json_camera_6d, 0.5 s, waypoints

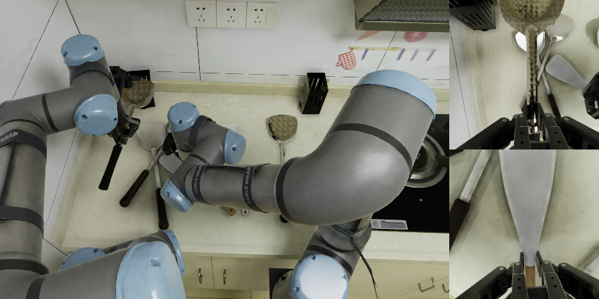R -68 107 1066, 10 60 79, 69 -62 39, 22. L -276 -28 938, -1 53 85, 99 10 -6, 18. Camera 994, 0 -53 -85
{"right": {"position": [-0.068, 0.107, 1.066], "rotation": [-0.720, -0.505, 0.476, 0.687, -0.615, 0.386], "gripper": 0.022}, "left": {"position": [-0.276, -0.028, 0.938], "rotation": [0.119, -0.844, 0.523, 0.993, 0.104, -0.058], "gripper": 0.018}}

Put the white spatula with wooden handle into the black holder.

{"right": {"position": [0.015, -0.005, 1.016], "rotation": [-0.613, -0.750, 0.248, 0.790, -0.578, 0.204], "gripper": 0.000}, "left": {"position": [-0.276, -0.028, 0.938], "rotation": [0.119, -0.844, 0.522, 0.993, 0.104, -0.058], "gripper": 0.000}}
